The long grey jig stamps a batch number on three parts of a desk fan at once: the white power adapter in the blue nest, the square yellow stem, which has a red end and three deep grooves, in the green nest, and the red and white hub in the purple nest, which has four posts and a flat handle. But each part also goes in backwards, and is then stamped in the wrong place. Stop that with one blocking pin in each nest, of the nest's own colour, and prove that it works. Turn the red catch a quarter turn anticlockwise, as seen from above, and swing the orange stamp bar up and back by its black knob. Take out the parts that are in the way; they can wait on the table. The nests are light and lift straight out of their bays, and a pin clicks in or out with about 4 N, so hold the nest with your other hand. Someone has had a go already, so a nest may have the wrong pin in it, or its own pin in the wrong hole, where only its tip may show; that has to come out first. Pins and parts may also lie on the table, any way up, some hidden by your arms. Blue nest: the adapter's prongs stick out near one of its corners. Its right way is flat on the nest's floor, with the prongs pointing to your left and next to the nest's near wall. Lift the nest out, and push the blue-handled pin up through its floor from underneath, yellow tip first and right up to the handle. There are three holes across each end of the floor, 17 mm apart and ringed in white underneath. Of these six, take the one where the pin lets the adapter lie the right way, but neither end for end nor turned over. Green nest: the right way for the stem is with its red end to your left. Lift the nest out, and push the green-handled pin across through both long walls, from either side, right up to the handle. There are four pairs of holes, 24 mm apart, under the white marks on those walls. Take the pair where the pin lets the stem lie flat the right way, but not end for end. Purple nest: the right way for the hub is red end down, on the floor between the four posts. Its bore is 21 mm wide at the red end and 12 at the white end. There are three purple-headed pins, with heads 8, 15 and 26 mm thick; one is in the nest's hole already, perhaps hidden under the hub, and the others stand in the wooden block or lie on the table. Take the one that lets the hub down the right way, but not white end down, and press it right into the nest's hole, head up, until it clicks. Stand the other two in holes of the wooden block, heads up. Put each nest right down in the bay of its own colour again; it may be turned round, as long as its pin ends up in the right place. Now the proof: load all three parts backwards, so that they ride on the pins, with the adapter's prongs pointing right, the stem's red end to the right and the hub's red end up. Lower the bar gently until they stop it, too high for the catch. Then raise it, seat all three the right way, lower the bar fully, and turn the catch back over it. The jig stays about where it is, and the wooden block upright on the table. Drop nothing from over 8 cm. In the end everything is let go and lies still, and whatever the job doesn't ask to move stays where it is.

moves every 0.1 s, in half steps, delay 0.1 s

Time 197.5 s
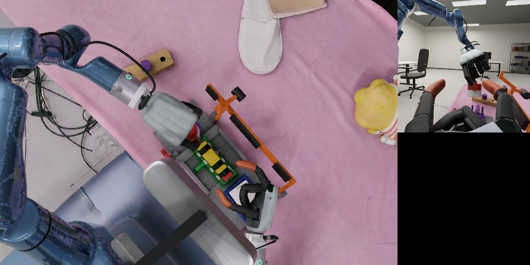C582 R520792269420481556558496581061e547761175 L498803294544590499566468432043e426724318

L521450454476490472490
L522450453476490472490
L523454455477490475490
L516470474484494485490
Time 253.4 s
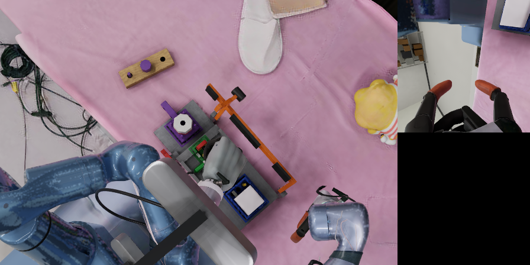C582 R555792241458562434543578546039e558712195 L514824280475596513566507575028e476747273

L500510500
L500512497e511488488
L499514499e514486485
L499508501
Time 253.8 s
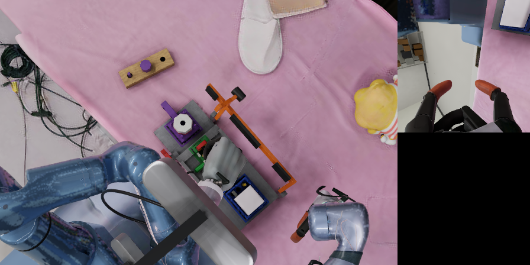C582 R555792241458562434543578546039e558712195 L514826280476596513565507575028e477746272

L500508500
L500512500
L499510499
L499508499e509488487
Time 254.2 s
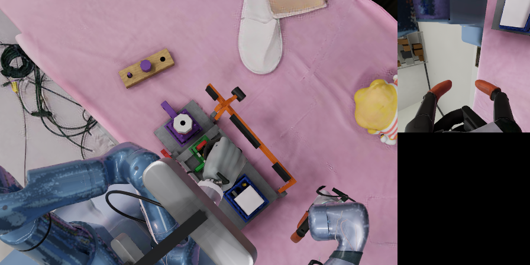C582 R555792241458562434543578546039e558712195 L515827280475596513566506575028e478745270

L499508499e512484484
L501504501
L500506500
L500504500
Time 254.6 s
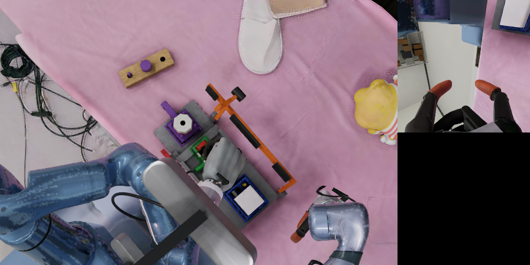C582 R555792241458562434543578546039e558712195 L515828280475596513565506575028e479744269

L499504499
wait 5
L500502497500500500514
L500502497500500500514
L500500497500500500510
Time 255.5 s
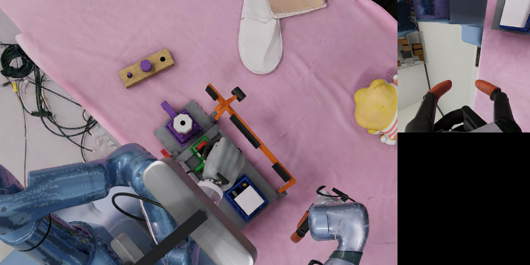C582 R555792241458562434543578546039e558712195 L514829280475596513566506575030e479744269

hold
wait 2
L501496501500500500511
L503492503500500500511
L503494503501500499507
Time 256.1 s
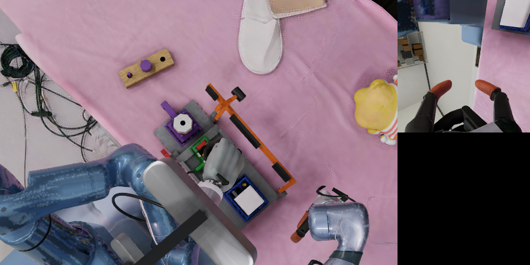C582 R555792241458562434543578546039e558712195 L515829280475596513566507575037e479744269

L500496503
hold
hold
hold
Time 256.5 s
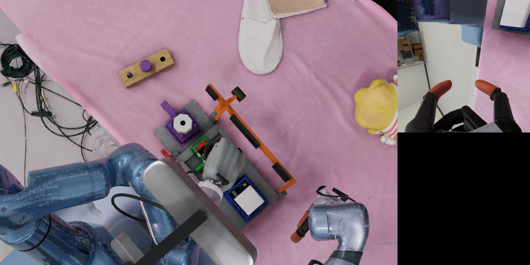C582 R555792241458562434543578546039e558712195 L515828280476596514566506575037e479743270

hold
L503482500
L506466497
L505460494495512506509
L504464490489524515509
L510464495485526519506e506432549
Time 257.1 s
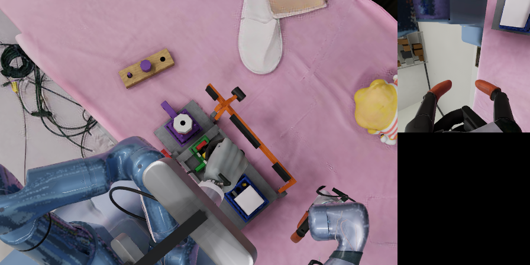C582 R555792241458562434543578546040e558712195 L515821278472595513572512568043e480736274

L515466495481524518500e500428552
L515462495479524516500
L510460493478524515500
L506454497478526509500
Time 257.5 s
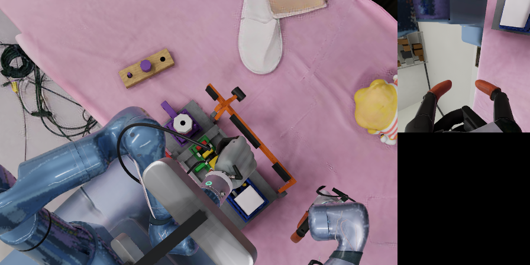C582 R555792241458562434543578546040e558712195 L517814277461592507581531551043e478723286

L503450500479528505500
L497446506483530501500
L493444510484530496500
L489444520488532492500
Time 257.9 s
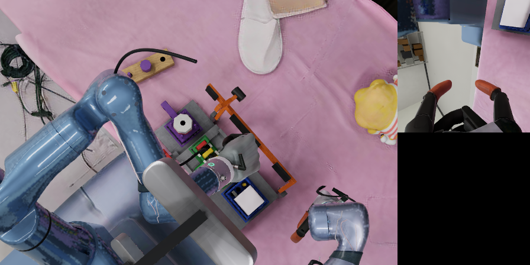C582 R555792241458562434543578546040e558712195 L516803278460592505589537527043e467711299

L490444526493532488500
L491446530497532483500
L493448534498530482500
L493450540502530480500
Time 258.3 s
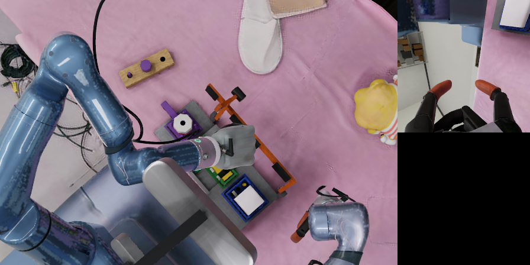C582 R555792241458562434543578546040e558712195 L514792284472595510596528504043e449702311

L494450541504528479500
L494454544505528477500
L497454550509526476500
L500460552510524474500
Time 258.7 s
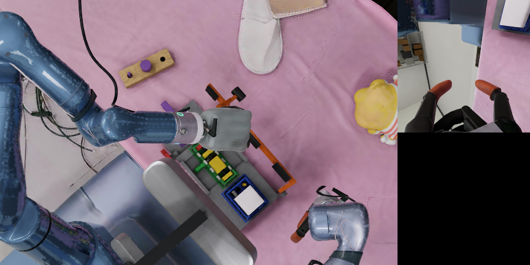C582 R555792241458562434543578546040e558712195 L514782293490598519598513485043e427700315

L503464555510524474500
L509482563511526477500
L515496566511528480500
L522524553507532487500
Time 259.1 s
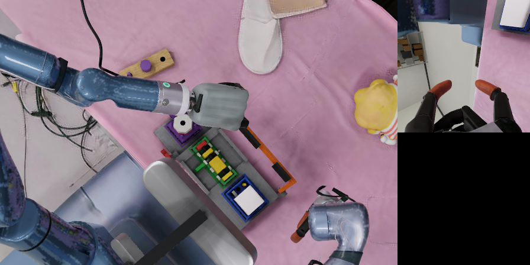C582 R555792241458562434543578546040e558712195 L516778306511596526594498466043e412706316

L527544542507534493500
L516530518503522497500
L514530508500520500500
L520540511501526501500
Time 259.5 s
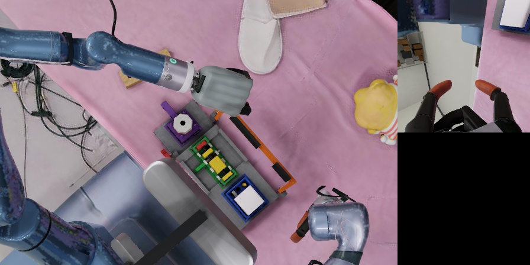C582 R555792241458562434543578546040e558712195 L520785312519594527586497449043e413717317

L516542512503522503500
L513534501501520501500
L510530501501516501500
L507526501500512500500
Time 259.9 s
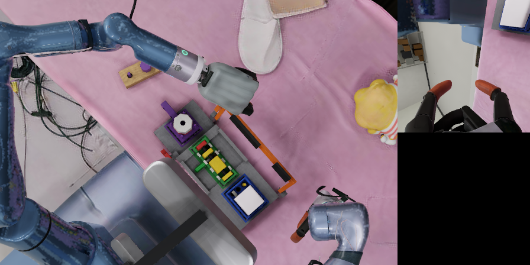C582 R555792241458562434543578546040e558712195 L523793315521594526579499438043e420723318

L507520501501510499500e517528497
L504516501501508499500
L506512500500506500500
L507512501500506500500
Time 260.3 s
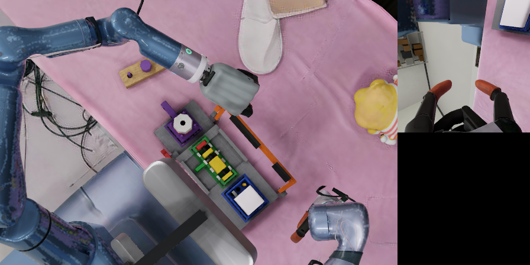C582 R555792241458562434543578546040e558712195 L524797316523594525575499434043e424728317

L507512501501508499500
L504514501500508500500
L503508500
hold
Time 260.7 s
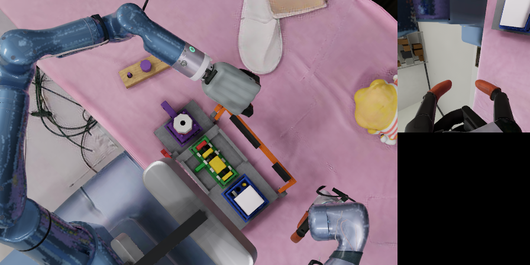C582 R555792241458562434543578546040e558712195 L525799316524594524572499431043e427730317

hold
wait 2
L501510501
L503516503
L503516503
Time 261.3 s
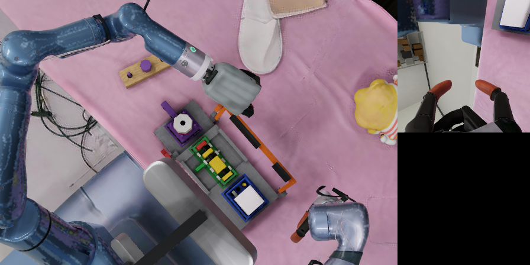C582 R555792241458562434543578546040e558712195 L525801316524594524572499431043e428731316

L501510501
L501510501
L501512501
L503512503
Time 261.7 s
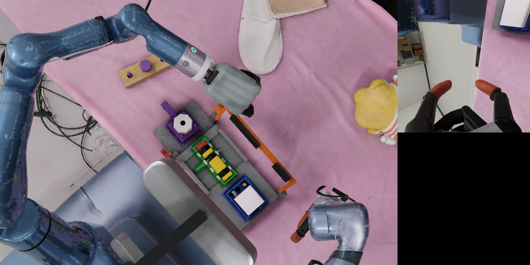C582 R555792241458562434543578546040e558712195 L525803317524594524572499431043e429733316

L503514503
L503508500
L501502499500498500460
L500498500501498499460
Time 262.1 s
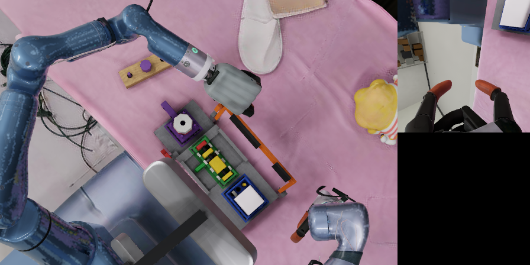C582 R555792241458562434543578546040e558712195 L526805317524594524572499431030e430734315

L499500501500500500475
L499500501500500500475
L499500501501500501475
hold
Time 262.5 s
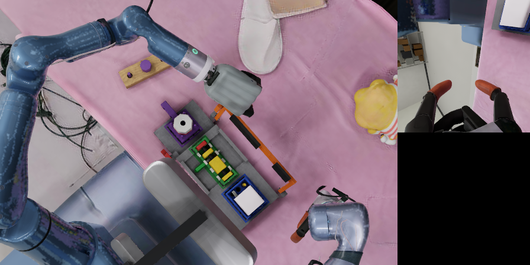C582 R555792241458562434543578546040e558712195 L526805317524594525572500431030e430734315

hold
hold
hold
L488490492
L474480481
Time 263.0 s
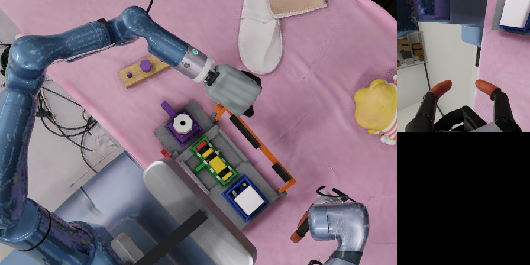C582 R555792241458562434543578546040e558712195 L525804316524594525572500431030e428733316

L468478476
L467482474
L465488473
L464490472
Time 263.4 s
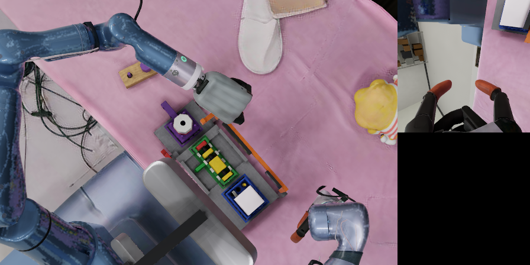C582 R555792241458562434543578546040e558712195 L519800311524594525572500431030e419729317

L462496470
L462500470
L464506472
L464510472
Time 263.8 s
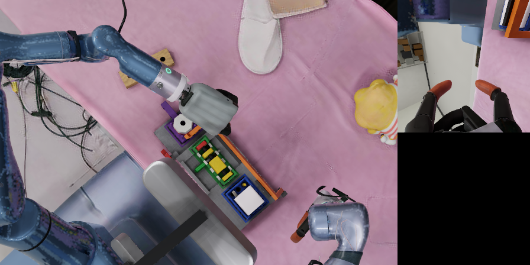C582 R555792241458562434543578546040e558712195 L511800304524594525572500431030e411728316

L464516472
L464520472
L465526473
L468528476
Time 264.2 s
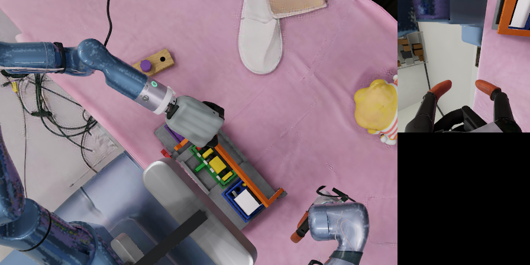C582 R555792241458562434543578546040e558712195 L505803299524594525572500430030e405729314

L471532478
L474534481
L484524488e483524486
L488520492e487522488
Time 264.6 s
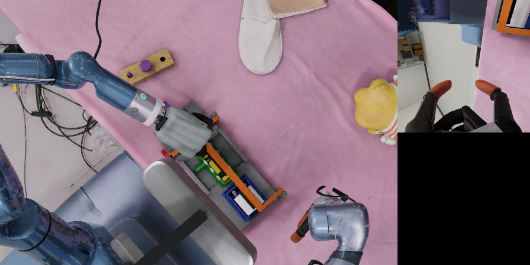C582 R555792241458562434543578546040e558712195 L500809294524594525572500430030e400733312

L491520495
L491520495
L493518496
L496512499
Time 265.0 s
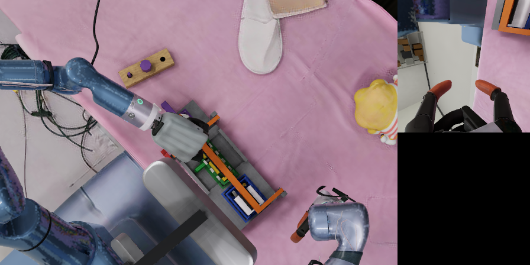C582 R555792241458562434543578546040e558712195 L498812293524594525572500430030e399736310

L496510499
L497510500
L496510499
L497510500
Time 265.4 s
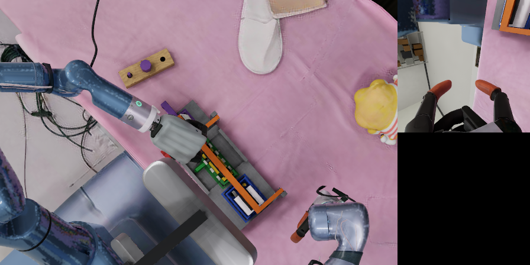C582 R555792241458562434543578546040e558712195 L497814293524594525572500430030e398738309

L497510500
L497508500
L499506501
L499506501
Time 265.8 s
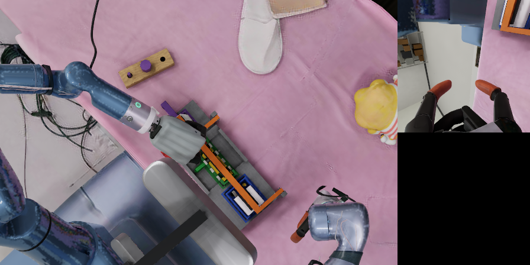C582 R555792241458562434543578546040e558712195 L497815292524594525572500430030e398739309

L499504501
hold
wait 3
L499504501
L499504501
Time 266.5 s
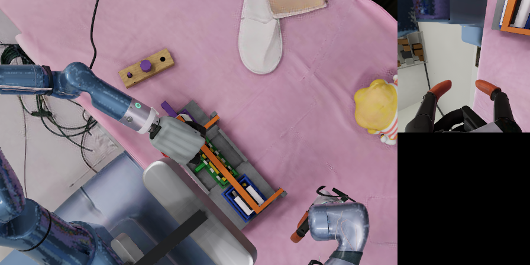C582 R555792241458562434543578546040e558712195 L497816292524594525572500430030e398739308

hold
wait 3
L500502503500498500527
L499502501500498500527
L500502500500498500516
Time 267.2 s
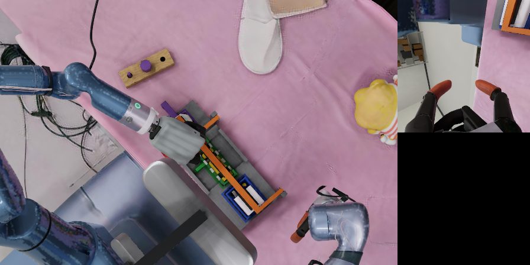C582 R555792241458562434543578546040e558712195 L496817293523594526573501432042e398740308

L504496493499502499505
L503496494
L501498496
hold
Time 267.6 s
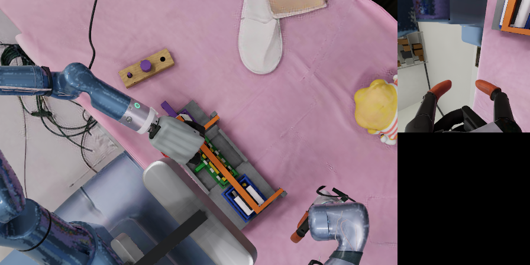C582 R555792241458562434543578546040e558712195 L497816292524594525572500431044e398739308

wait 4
L500496500
L500492500
L484488482503512503525
L468486464507524504525
L459504450509530505513
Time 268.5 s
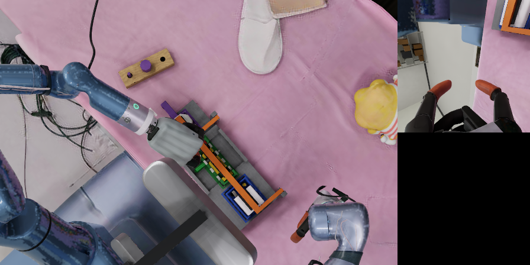C582 R555792241458562434543578546040e558712195 L494814289525594525567502425064e397737309

L456522451507530507500
L466522466506520505500
L474524470504518504500
L474528470506518503500
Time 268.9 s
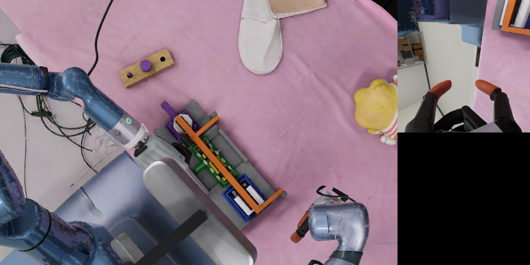C582 R555792241458562434543578546040e558712195 L487818281526593525554507416066e398735310

L474528470504518504500
L481520479503512503500
L490520488503510503500
L493522490503510503500
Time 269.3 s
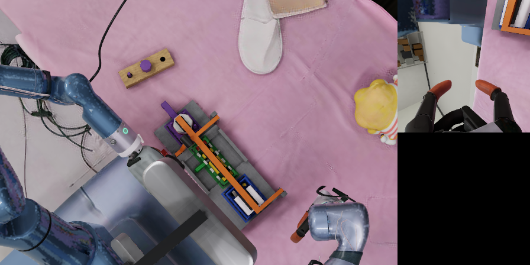C582 R555792241458562434543578546040e558712195 L483823276527593525545511411066e400737310

L493520490503510503500
L493518490501508501500
L494516495501508501500
L494514495501506501500
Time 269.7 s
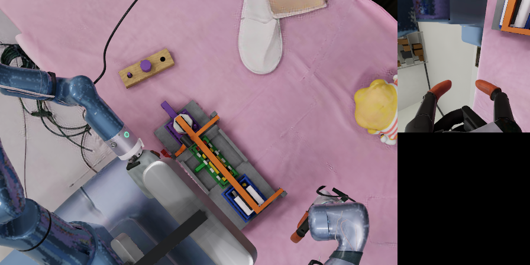C582 R555792241458562434543578546040e558712195 L482826275527593525540512409066e402738310

L494514495501506501500
L493516493501508501500
L496510496501506501500
L497504497
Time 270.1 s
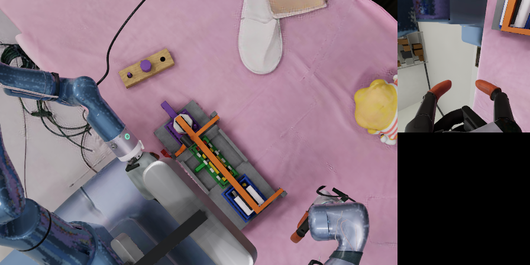C582 R555792241458562434543578546040e558712195 L482829274528593524536513408066e403739310

hold
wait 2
L501512501
L503520503
L504524501
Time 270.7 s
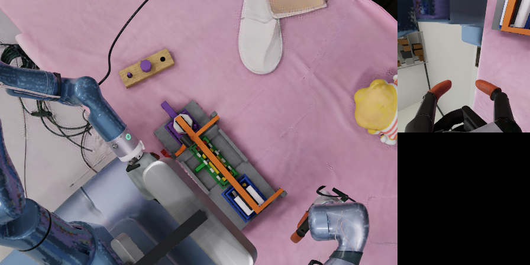C582 R555792241458562434543578546040e558712195 L482831274528593525536514408066e404741310

L503524500
L507514504
L512504508
L513500512
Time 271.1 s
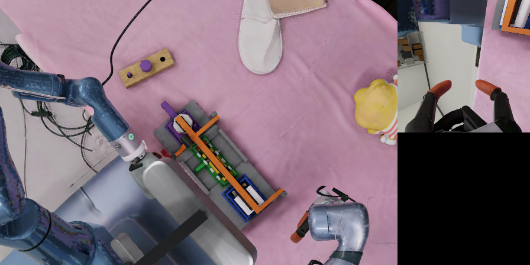C582 R555792241458562434543578546040e558712195 L483834275528593524536514408066e406743310

L510498515
L513498515
L515498514
L516498512
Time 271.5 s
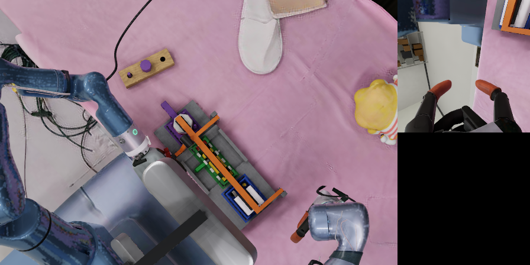C582 R555792241458562434543578546040e558712195 L485834278528593524535514407066e408744310

L517498511
L519498509
L519498506
L520498502
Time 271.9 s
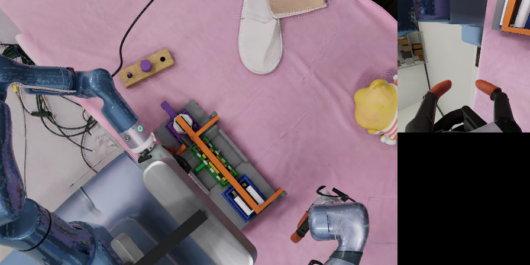C582 R555792241458562434543578546041e558712195 L488834279528593524535514408066e411744311

L520498502
L516498501
L514498500
L516498498
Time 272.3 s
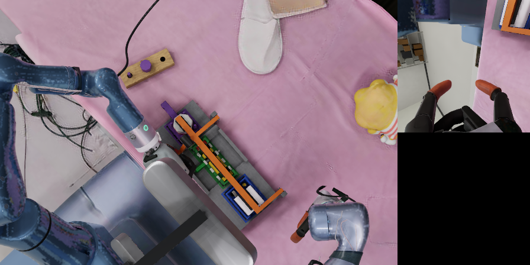C582 R555792241458562434543578546041e558712195 L490834279528593524535514407066e413744311

L514498497
L511498497
L510498495
L508498494
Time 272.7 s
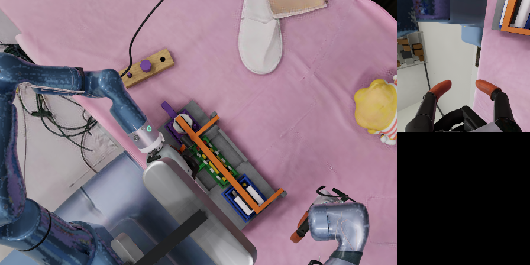C582 R555792241458562434543578546041e558712195 L492834279527593525536514408066e414745311

L507498496
L505496494
L505496494
L505496494
L505496494
L505496494
L505496494
L494484495
L483470495
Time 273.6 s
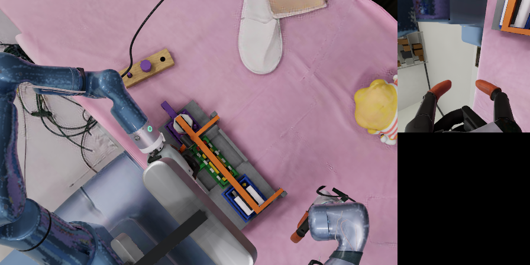C582 R555792241458562434543578546041e558712195 L492834279527593525536514408066e413743311

L477462495
L477464501
L471446517
L463430534
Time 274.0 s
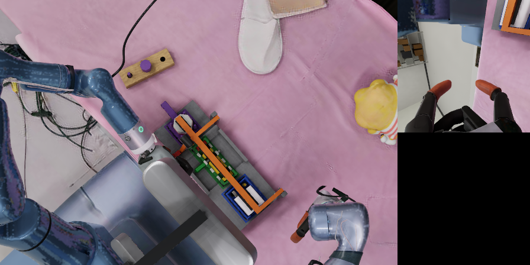C582 R555792241458562434543578546041e558712195 L487825278528593524535513407067e408737313

L462430552
L462436561
L475462550
L484486534
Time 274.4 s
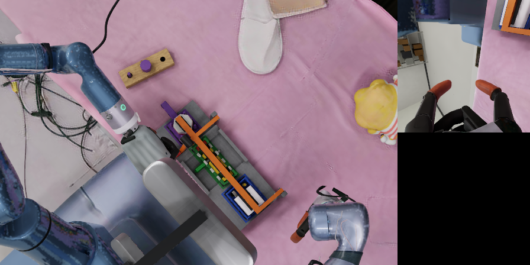C582 R555792241458562434543578546041e558712195 L480813289528593524536514408067e402727314

L488496522
L491498519
L493498516
L493496516
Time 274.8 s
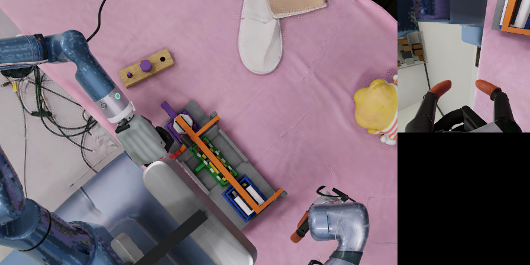C582 R555792241458562434543578546041e558712195 L478812292528593524535513407067e401726313

L493496516
L493498516
L496498513
L499498507
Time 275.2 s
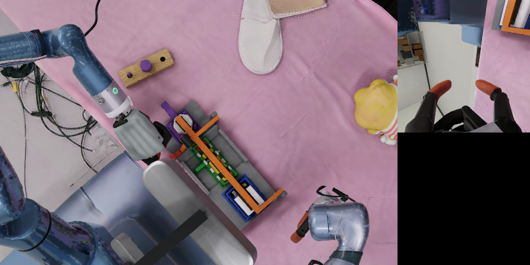C582 R555792241458562434543578546041e558712195 L477812295528593524536513408067e401726313

L500498503
hold
hold
hold
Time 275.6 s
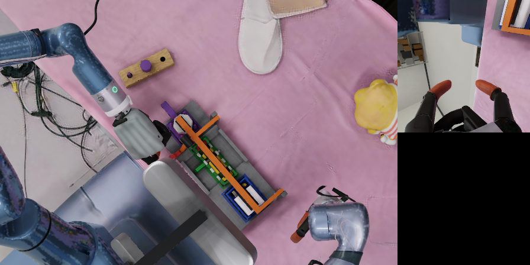C582 R555792241458562434543578546041e558712195 L477812295528593524536513408067e401726313

hold
hold
hold
hold
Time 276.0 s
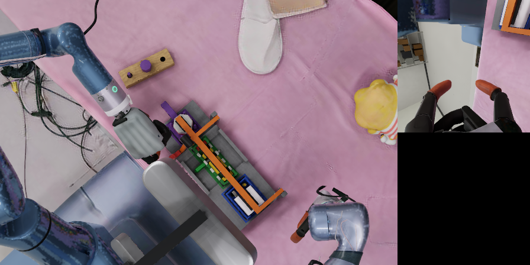C582 R555792241458562434543578546041e558712195 L477812295528593524536514408067e401726313

hold
hold
hold
hold
